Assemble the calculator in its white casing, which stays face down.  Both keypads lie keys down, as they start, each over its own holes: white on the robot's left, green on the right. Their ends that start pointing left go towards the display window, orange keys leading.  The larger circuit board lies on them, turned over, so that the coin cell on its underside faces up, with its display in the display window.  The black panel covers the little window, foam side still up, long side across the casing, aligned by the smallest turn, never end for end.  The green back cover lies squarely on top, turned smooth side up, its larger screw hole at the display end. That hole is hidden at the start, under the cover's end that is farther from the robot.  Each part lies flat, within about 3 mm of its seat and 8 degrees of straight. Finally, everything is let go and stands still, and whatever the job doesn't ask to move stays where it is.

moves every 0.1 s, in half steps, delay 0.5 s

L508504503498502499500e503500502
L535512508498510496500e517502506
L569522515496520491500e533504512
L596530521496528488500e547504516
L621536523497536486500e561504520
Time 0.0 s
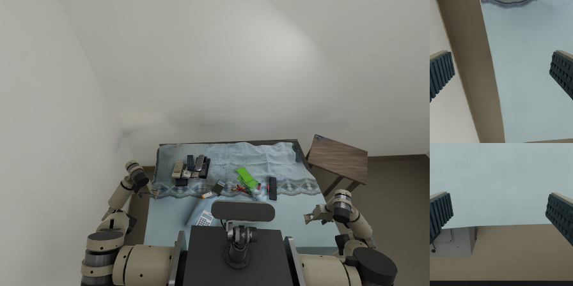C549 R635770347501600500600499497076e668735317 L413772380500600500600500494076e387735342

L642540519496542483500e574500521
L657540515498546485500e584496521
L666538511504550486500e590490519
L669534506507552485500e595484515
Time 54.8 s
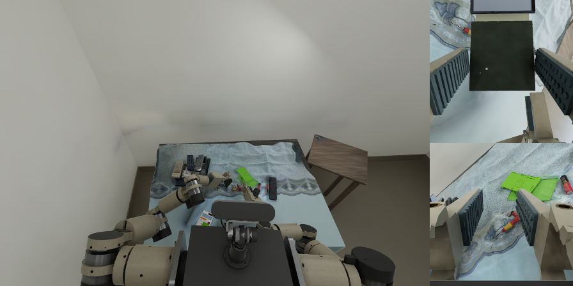C549 R546752391492550586581554476030e609743325 L525753398557572539560431541056e437738343

hold
hold
hold
R494508520e500494507
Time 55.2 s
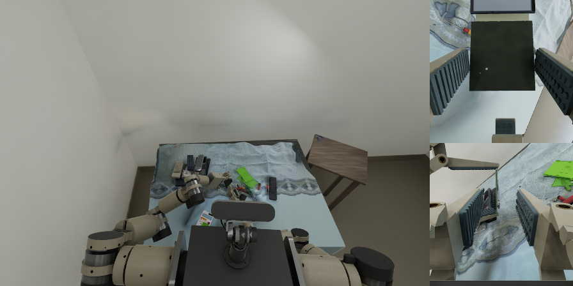C549 R528747384481538590578561491030e601744321 L525753398557572539560431541056e437738343

R486524560e506484520
R491526566e507482523
R501510532e502492511
R501502506
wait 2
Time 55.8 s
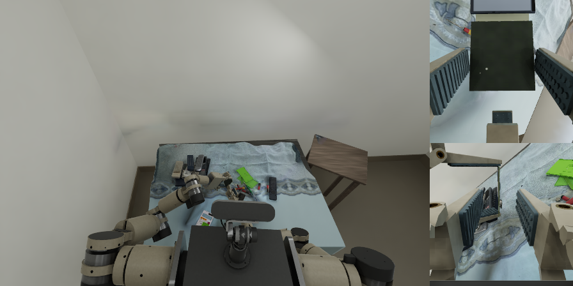C549 R526749388480538590578561491030e601743322 L525753398557572539560431541056e437738343

hold
R500500500500502500471
R500500500499502502471
R500500500499500502483 L500500500500500500520
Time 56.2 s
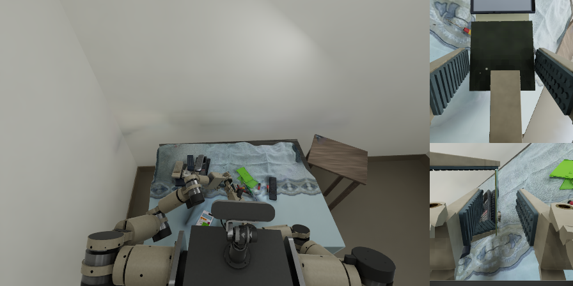C549 R525751394480538590579561491030e602741324 L525753398557572539560431541056e437738343

L500500500500500500520
L500500500500500500513
hold
hold
hold
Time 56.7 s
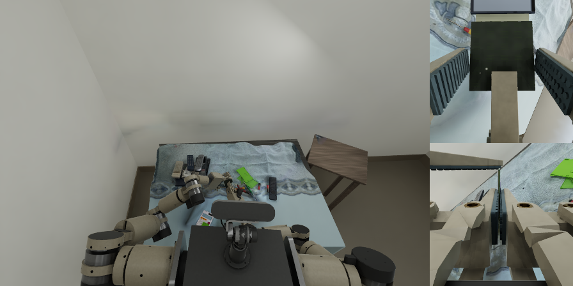C549 R525751394481538590578562491001e601741324 L525753398557572539560431541059e437738343

hold
R500500500497510519500 L500500500498504499500
R500500500491518540500 L501500503495506497500
R498500499485526564500e488528459 L500502504493508493500
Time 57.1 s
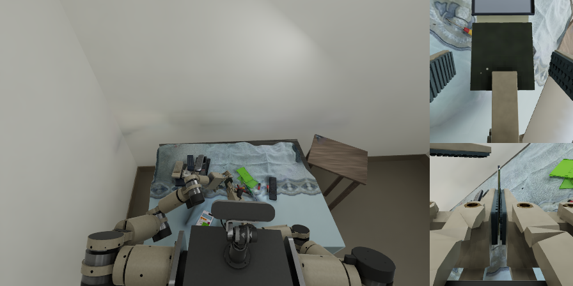C549 R525751394481538590578562490001e601742323 L525753398557572539560431541075e436738344

R500500500481536585500e484532451 L501502503491510492500
R501504498480536587500 L500504504490510494500
R501502498483534582500 L501502503492512495500e475482520
R501504498490520546500 L501500503495506497500e477484518
R498504499490520546500e496502495 L498500506495506497500
R500500500484532573500e493504488 L501500503492510495500
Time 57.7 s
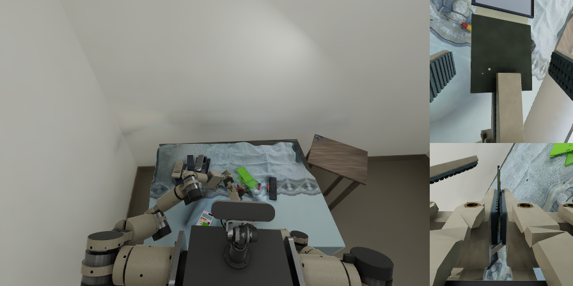C549 R525751394481538590544586473001e599745318 L525753398561572533559431541075e434737345

R500498500489520550500 L499500502493506496500
R500500500489522550500 L501500503494508494500
R500500500484532573500 L501500503493510493500
R498502499488520552500e499502497 L500498504493506496500
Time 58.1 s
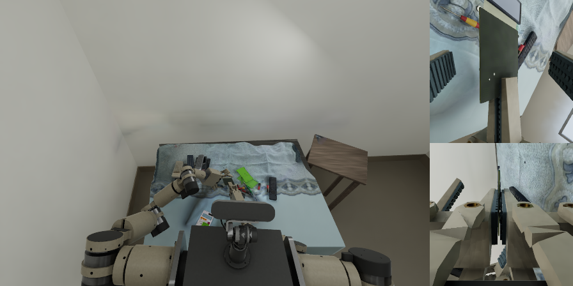C549 R525751394481538590487590459001e596749310 L525754399566571525559431541075e431735347

R501504498489522550500e504500505 L501498503493506496500e487484513
R502498501486530570500 L502500501493510493500e484482514
R500500500489520550500 L500500504496508495500
R500502500487524558500 L500498504495504497500
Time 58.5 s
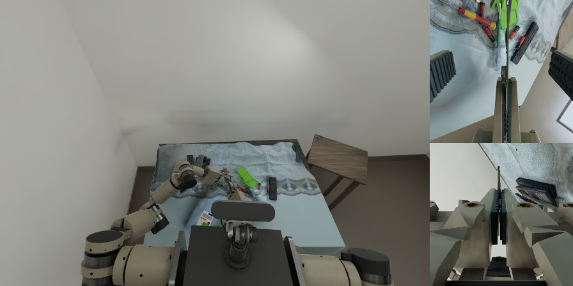C549 R525751394481538591445572458001e595750306 L525754399569570517560431541075e429733349

R498500499482536584500e493502488 L502498501493506496500
R499502497480538587500e494500494 L502496501496506495500
R500500500483536586500 L501496503
R500502500486528567500
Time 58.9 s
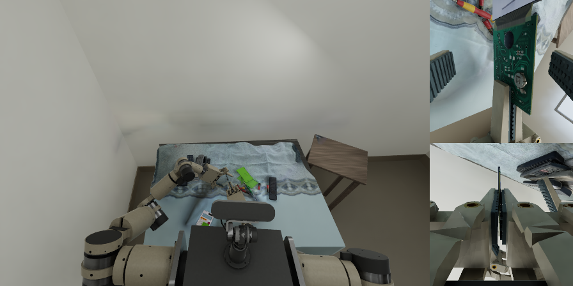C549 R525751394481538591410530468001e593751303 L525755399573568509560431541075e427730351

R500502500490520546500e501498506
R500500500495510523500e508498517
hold
hold
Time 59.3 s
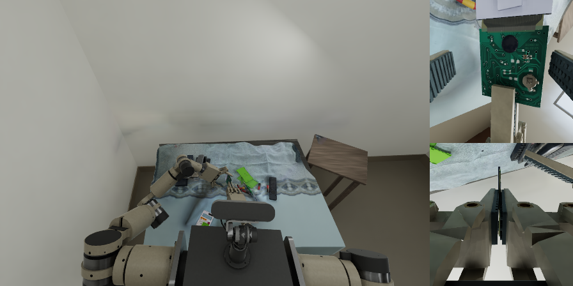C549 R525751394481538590404472492001e591752300 L525755400574567504560431542075e427728352

hold
hold
L502498501
L503498502498502499500
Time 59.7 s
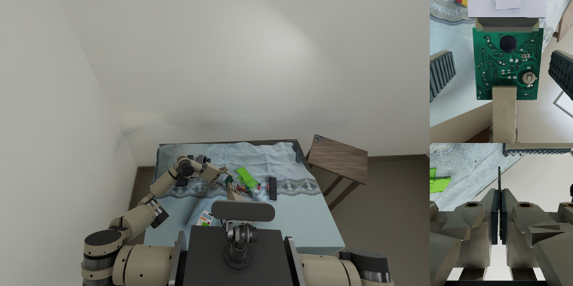C549 R525751394481538590422438510001e591752298 L525755400574567504559431541075e427728352

L504500500
L503498502
L503498502
L502500501501500498477
L500500500500500500477
L500500500500500500484
